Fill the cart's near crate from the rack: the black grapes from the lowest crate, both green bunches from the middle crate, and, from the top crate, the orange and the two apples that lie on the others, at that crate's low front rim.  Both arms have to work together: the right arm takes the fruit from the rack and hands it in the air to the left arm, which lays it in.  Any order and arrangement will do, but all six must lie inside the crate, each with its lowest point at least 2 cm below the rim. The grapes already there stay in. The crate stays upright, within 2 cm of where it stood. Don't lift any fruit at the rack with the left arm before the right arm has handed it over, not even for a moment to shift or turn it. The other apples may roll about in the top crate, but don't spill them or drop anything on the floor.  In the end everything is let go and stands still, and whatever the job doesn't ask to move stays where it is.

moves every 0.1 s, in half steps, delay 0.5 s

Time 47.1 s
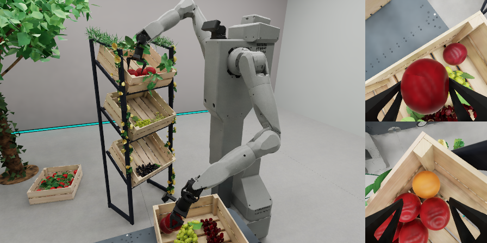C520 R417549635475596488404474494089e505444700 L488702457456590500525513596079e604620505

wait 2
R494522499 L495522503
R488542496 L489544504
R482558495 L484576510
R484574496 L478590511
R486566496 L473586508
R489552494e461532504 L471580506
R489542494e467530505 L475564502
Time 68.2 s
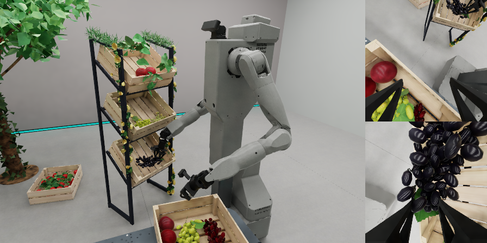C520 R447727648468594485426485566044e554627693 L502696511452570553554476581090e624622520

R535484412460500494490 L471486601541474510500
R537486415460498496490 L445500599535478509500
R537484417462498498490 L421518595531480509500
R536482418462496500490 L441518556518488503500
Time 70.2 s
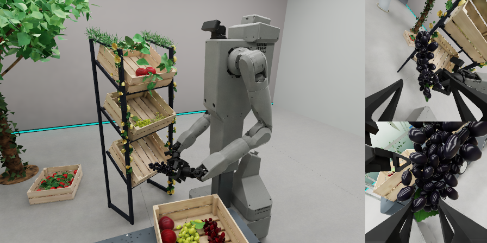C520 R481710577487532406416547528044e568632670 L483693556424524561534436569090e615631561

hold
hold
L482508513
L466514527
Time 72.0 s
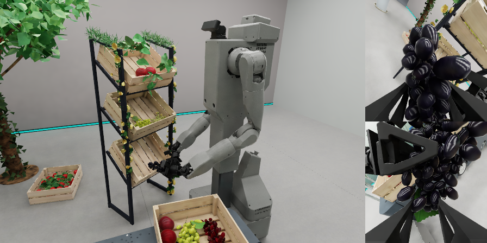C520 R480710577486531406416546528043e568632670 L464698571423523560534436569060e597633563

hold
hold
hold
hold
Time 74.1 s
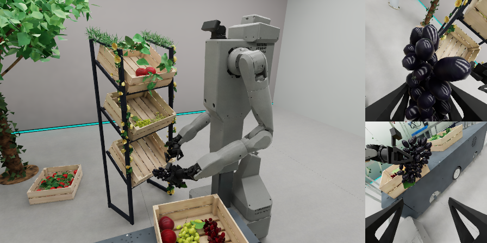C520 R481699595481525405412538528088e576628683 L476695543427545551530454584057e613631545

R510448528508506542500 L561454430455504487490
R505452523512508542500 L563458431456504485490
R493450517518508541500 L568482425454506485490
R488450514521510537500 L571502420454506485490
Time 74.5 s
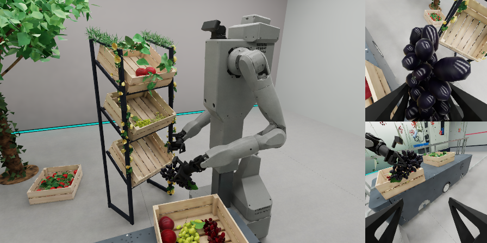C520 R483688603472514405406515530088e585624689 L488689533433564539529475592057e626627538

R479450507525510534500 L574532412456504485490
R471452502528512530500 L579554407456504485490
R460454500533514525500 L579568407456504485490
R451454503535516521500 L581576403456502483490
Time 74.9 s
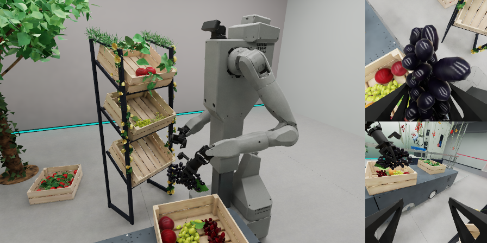C520 R484676610464509407408480534088e593620693 L501680517442580514530505595057e638619526

R443454506538520516500 L549548445475502490490
R434452508539522512500 L517514482492502497490
R427450515538524504500 L496494501
R420448520536524499500 L490490502e498506512
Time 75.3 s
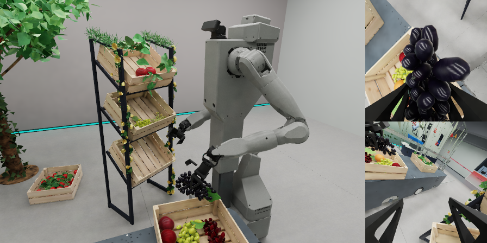C520 R478666611455517412419452533088e599618692 L514686499450586488534532588057e646612518

R410440531533526495500 L492492501e498508514
R409438541532526491500 L494494497
R409438555529528484500 L497498508
R408438561525530481500 L497500504
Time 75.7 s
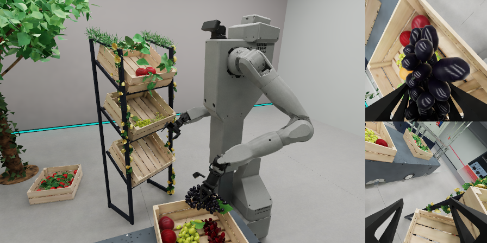C520 R468659613442535426427437527088e599619689 L525696489457587476538542582057e649609516

R405438579521532481500
R406438587519532481500
R410444602518534476500
R408448612516534476500 Le500506514
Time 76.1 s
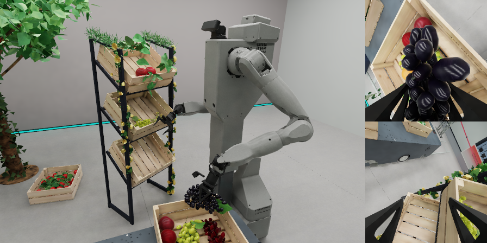C520 R453649620436556448426438524088e590624686 L524695488456586475538543582057e649609516

R434464575510520489500e417498514 Le500506514
R467484533506508501500e468502495
R498504500
R512518486
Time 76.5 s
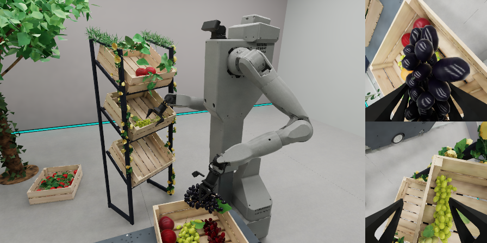C520 R440641633438572468422446531088e572628687 L524695489456586476538543582057e649609517

R502508502
R497504506
hold
hold
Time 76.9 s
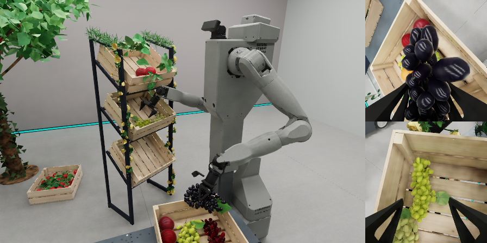C520 R426631649440578483423450539088e554628692 L524695489455586476538543582057e648610519

hold
hold
R488518498503504496500 L491524493
R474538498507508493500 L484548487
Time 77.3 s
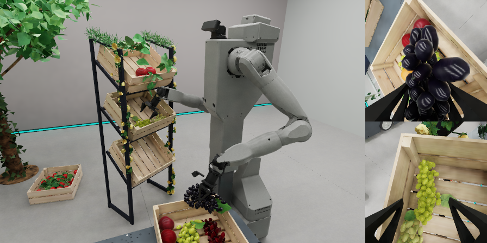C520 R428633647441579482422451539088e555628691 L524695489455586475538543582057e648610519

R458560496512512490500 L469574477
R444560494514514490500e450516430 L461588476
R444558496511512492500e458518415 L463580478
R451556487505510493500 L470564483
R466548481 L481552491
R473536492e490508444 L485548494
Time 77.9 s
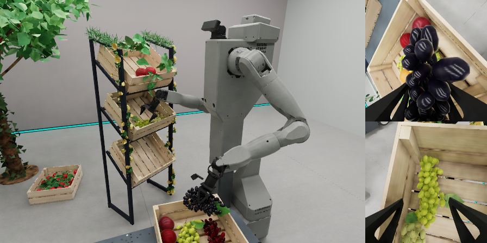C520 R426639647444582487422453541088e553628689 L522701487455586476539543582057e645612519

R473530502e496508443 L490528497500498502518
R479532495 L498512500500498500518
R489520480498498500465 L502504502500498500515
R495504495500500500465 L503504505
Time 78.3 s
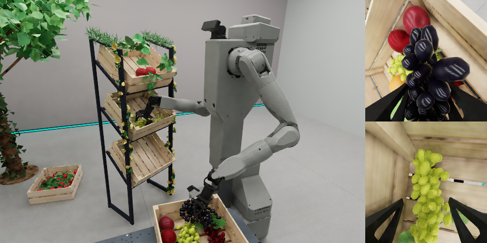C520 R417650647448585497423454544088e546631678 L518715485456586476539542582057e635618521

R496496501500500500478e501502478 L501502504
R496496501500500500483e501502478 L503502505
R494494499500500502484
R496494497500500502484
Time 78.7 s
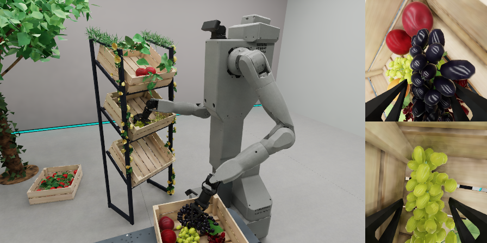C520 R413658646449586498422454543082e545632669 L515720483454585475537544582073e631621522

R498496502
R498496502
hold
hold
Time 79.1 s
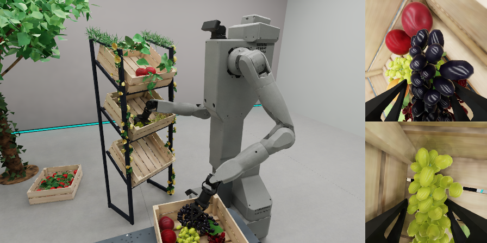C520 R413659646449586498422455544071e545632667 L515720483454585475537544582074e631621523

hold
R507486497 L506478503
R513474496 L511454506
R525454496 L518422513
R535446497e522502489 L527406510502502498500
R542430492499496508490e539504486 L519404521516502504517
R544422486496494516490 L509414538529504508517
R557428468493488521490 L497442548537504512510
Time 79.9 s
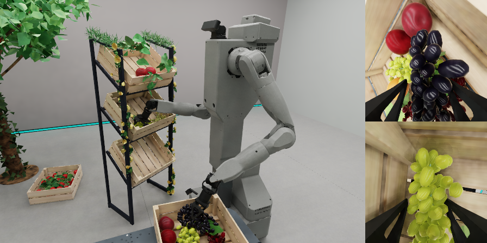C520 R413657646449586497422455544070e545632666 L515718484454585474537544582074e633620523

R563432459492484525490 L486462551540504514500
R569448446490482525490 L482472550544504515500
R574464438489480523490 L483474548544502515500
R577484435485478520490 L481474546542502516500
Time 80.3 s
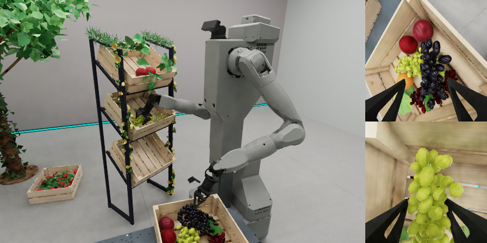C520 R417643645445583497424451543070e549633665 L518701488453586480535539585085e642615520

R581492433481476517490 L483476548542502514500
R580504435480476513490e599478525 L483476548544502515500
R580510435478474513490e591474538 L481474548544502515500
R577522443476472509490 L479474545542502514500
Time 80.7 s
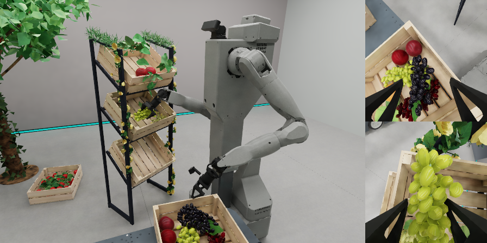C520 R428629636431571485429440537070e563633665 L515692497444582507535517592090e645613521

R576530455473474504490 L475472543542502514500
R571536456470476498490 L475470543542500516500
R569540458468478495490e553474536 L475470543544500517500
R562542463467480489490e538478540 L477470545544502517500
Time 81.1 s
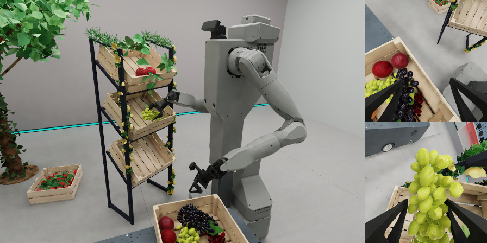C520 R442625621427558463432435534070e581630665 L512687507436570532536491593090e644615524

R561548469470480485490 L477472543542502514500
R553548471472482482490 L475470543542500514500
R549546471471486477490 L475468543544500517500
R541544470474486472490e500498512 L475470545544502517500
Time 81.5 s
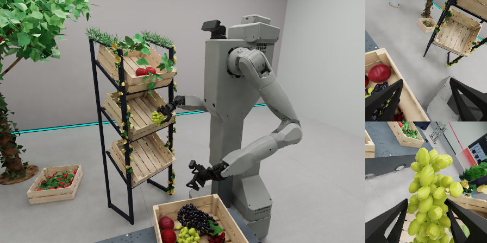C520 R456629610434545439428439533070e594626670 L509681516431551551540468586090e641618528

R537542469474488468490e492502515 L475472545544502517500
R529544466481488467490 L475470545544502517500
R521542465483488465490 L475470545544500517500
R514536458485490463490 L477470547542502514500
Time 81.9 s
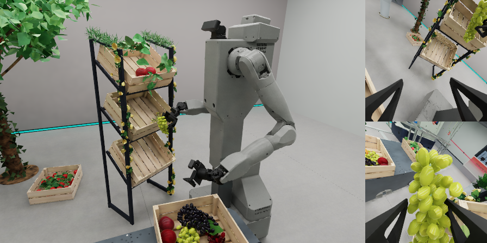C520 R467637602448536422418455534070e599623674 L505675525427526563544448573090e636622534

R511534453488492462490 L477470547544502515500
R510532445492492460490e462516486 L451460559540502514500
R509532441494492461490e455518487 L424454574536500514500
R507532438498492461490 L441464554521500509500
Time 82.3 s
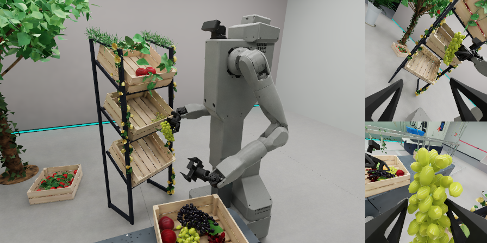C520 R474645596462532413408480533070e598623675 L501669533427497568552433553090e629626541

R503534440502492460490 L471480520507500505500
R502530434504494458490 L497496495
R506524422504494460490 L506502487
R504508446500496476490e467510479 L505504497
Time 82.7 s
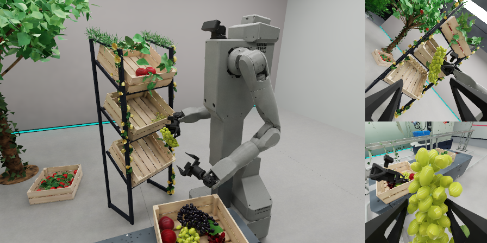C520 R477652586476533409404508528070e592626671 L495664544429472564559426533090e622629549

R501500478497500491490e484504500 L502502498
hold
R500510512
R505506505
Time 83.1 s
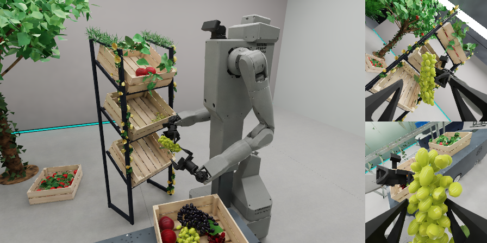C520 R477659577489540409408530525070e584629667 L488659550430464562562427528090e616631554

R506504503
R506504503
R504502501
hold
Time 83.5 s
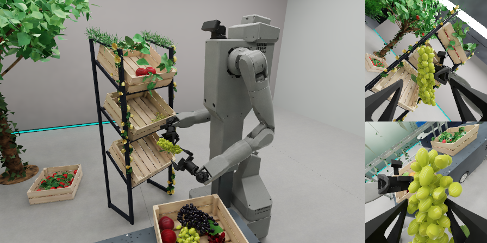C520 R477658569494540409411540524070e579631663 L488659549430465562562426528090e616631554

hold
hold
L483492516
L467484529498502500500
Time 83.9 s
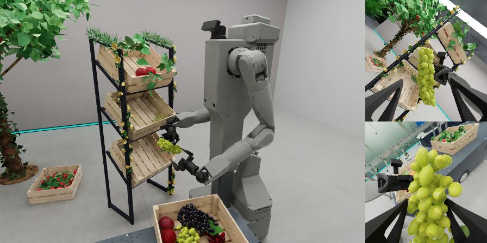C520 R477659569494541409412540524070e579631663 L488659549430465562562426528090e616631554

L447472547498504500500
L431464556498504500500
L431458552
L443464546
L454474540
L458478538
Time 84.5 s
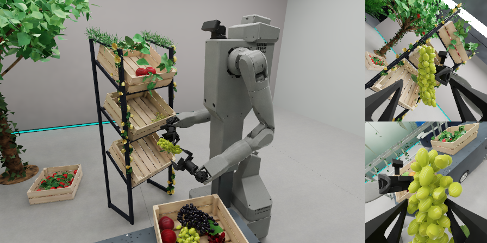C520 R477659570494541409412540524070e579631663 L488660550430466563561425528090e616631554

L474484522500498500460
L488490512500500500460
L495496503500500500467
L498496502500500500488
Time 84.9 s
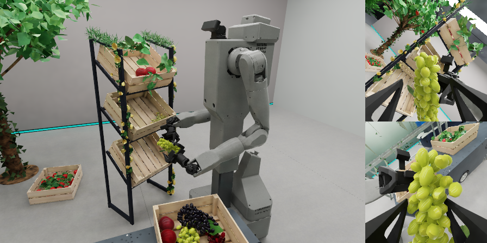C520 R477659570494541409412540524070e579631663 L474653561431467564561426527090e608632558

L498498502500500500490e503500492
L498498500500500500490e501500492
L498498500500498500490
hold
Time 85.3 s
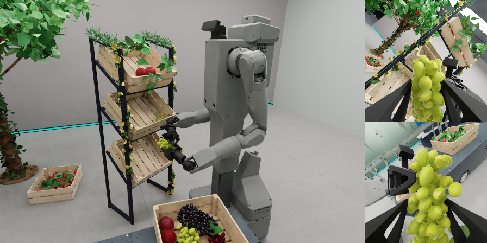C520 R477659569494540409412540524070e579631663 L471652565431467564561425527055e606632561

hold
hold
hold
R500502502502500500520
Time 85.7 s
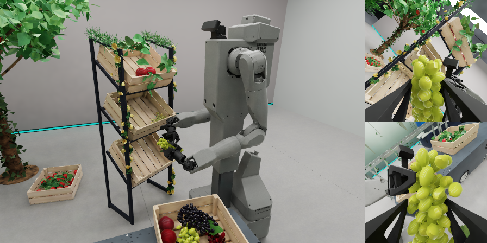C520 R477659570494540409412540524070e579631663 L471652566431467564561425527055e606632560

R500502502502500500520
R502498500500498500516
L502496500
R501492520 L508510471
R503486537e502496539 L517524442
R503476559e508492556 L528536407488500498490
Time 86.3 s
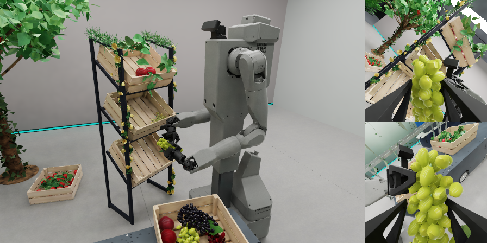C520 R477659570494541409412540524080e579631663 L470652565430468564559424528055e606632560

R504478580 L538544384477498492490
R501472591499502508500 L544532397464500486490
R503466587493500517500 L545516416458498486490
R502468593492500527500 L545502430454500485490
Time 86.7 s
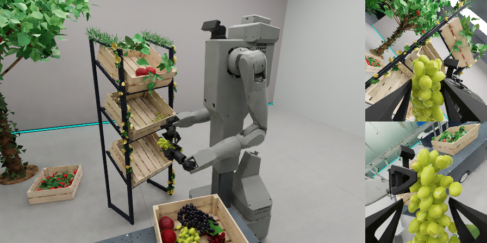C520 R478657571495540408411540522088e579630665 L471652564431466564561425526055e607632559

R499472599491500533500 L548508434456500483490
R499476601494502540500 L548512434456500483490
R502480597496502542500 L547510430456498483490
R506484592500502542500 L547508426454498483490
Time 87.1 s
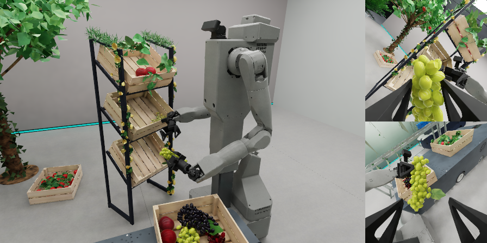C520 R477651585492538408410537523088e582628676 L477659543428482567556428541055e611631546

R507490588504504543500e541466553 L547508428454498483490
R506494580510506542500e540466546 L547510430456500483490
R505498576516506541500 L547508430456500485490
R500502567520508539500 L545508428454498485490
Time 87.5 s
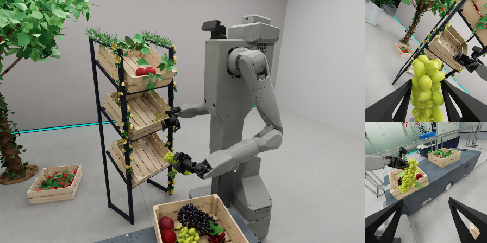C520 R475645605483530406403513522088e589624686 L485660531427510567548438562055e622627535

R497502558523508536500 L545508428454498483490
R492504551528510532500 L547508430456498483490
R487504547532512529500 L547508428456498483490
R482502540535514523500 L547508426454498483490
